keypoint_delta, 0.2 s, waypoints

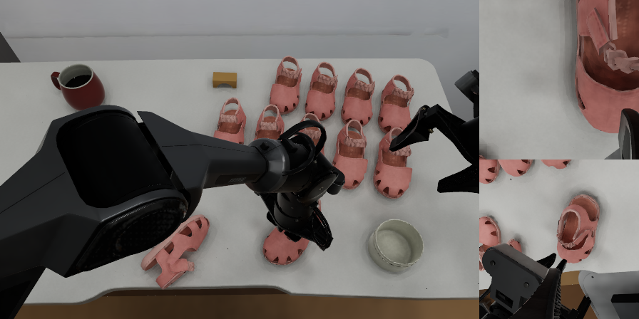R 273 485 286, -47 88 9, 78 47 -43, 96. L 86 624 235, 4 100 1, 72 -2 -70, 14. Camera 712, 0 86 52, 100 0 0

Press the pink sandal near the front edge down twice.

R500500500497498502504502498 L498500498488501501494499495
